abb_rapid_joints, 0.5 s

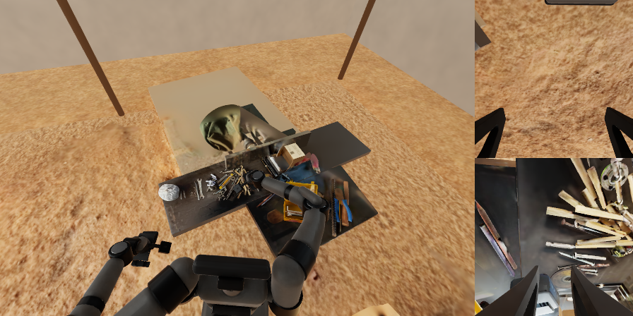R joints -72 26 -79 -86 -19 21 -66, 518 -73 94, 21 -11 -97, 81 57 11, 29. L joints -93 132 -110 -133 -20 -3 -64, 125 370 140, 1 0 -100, -100 0 -1, 89. Camera -117 -14 1102, 64 3 -77, 6 -100 1
T_ROB_R: MoveAbsJ [-71.7,26.2,-79.4,-85.8,-19.4,21.5,-65.9], vmax, fine, tool0;
T_ROB_R: g_MoveTo 28.9;
T_ROB_L: MoveAbsJ [-93.3,131.5,-110.3,-133.5,-20.1,-3.1,-64.3], vmax, fine, tool0;
T_ROB_L: g_MoveTo 89.2;

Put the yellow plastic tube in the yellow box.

T_ROB_R: MoveAbsJ [-70.3,11.1,-76.3,-71.4,-27.8,11.3,-68.6], vmax, fine, tool0;
T_ROB_R: g_MoveTo 29.4;
